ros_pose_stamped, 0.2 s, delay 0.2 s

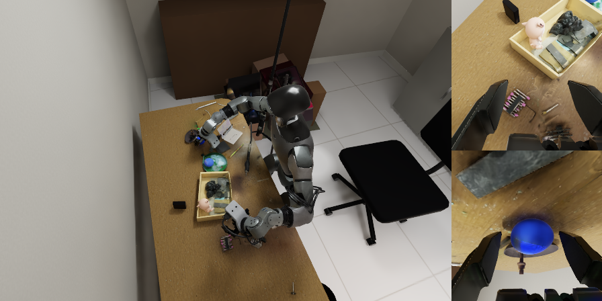R 347 -253 22, 28 -29 -91, 74 67 1, 69. L 284 249 132, 41 -55 -72, -80 -60 1, 72. Camera 378 626 1079, -11 -59 -80, -98 17 1
right_pose: {position: {x: 0.3471, y: -0.2534, z: 0.0215}, orientation: {x: 0.397, y: 0.894, z: -0.077, w: 0.191}}
right_gripper: {position: 0.0693}
left_pose: {position: {x: 0.2835, y: 0.2495, z: 0.1318}, orientation: {x: 0.832, y: -0.413, z: 0.332, w: 0.168}}
left_gripper: {position: 0.0717}

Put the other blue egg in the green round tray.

right_pose: {position: {x: 0.3468, y: -0.2531, z: 0.0213}, orientation: {x: 0.397, y: 0.894, z: -0.077, w: 0.191}}
right_gripper: {position: 0.0151}
left_pose: {position: {x: 0.2836, y: 0.2496, z: 0.1318}, orientation: {x: 0.831, y: -0.413, z: 0.332, w: 0.168}}
left_gripper: {position: 0.0725}
